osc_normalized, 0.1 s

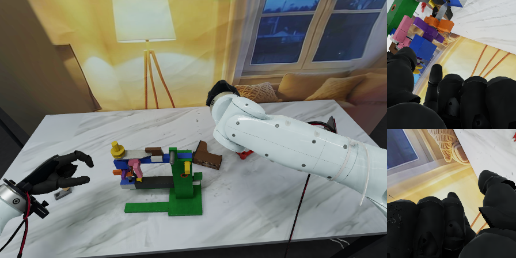R 601 -122 299, 45 -20 -87, -89 -23 -41, 38, tips 8 -120 206, 23 -157 204, -1 -111 118, 8 -116 107, 22 -114 97. L 419 282 220, 5 -96 -27, 100 3 6, 29, tips -15 137 198, -4 164 191, -10 125 107, -2 127 93, 8 125 80. Camera 77 -4 704, 72 -1 -70, -4 -100 -2

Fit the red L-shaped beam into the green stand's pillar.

[0.025, -0.077, -0.044, 0.029, 0.030, -0.067, 0.13, 0.000, 0.000, 0.000, 0.000, 0.000, 0.000, 0.000, 0.000, 0.000, 0.000, 0.000, 0.000, 0.000, 0.000, 0.000, 0.000, 0.000, 0.000, 0.000, 0.000, 0.000, 0.30, 0.000, 0.000, 0.000, 0.000, 0.000, 0.000, 0.000, 0.000, 0.000, 0.000, 0.000, 0.000, 0.000, 0.000, 0.000]
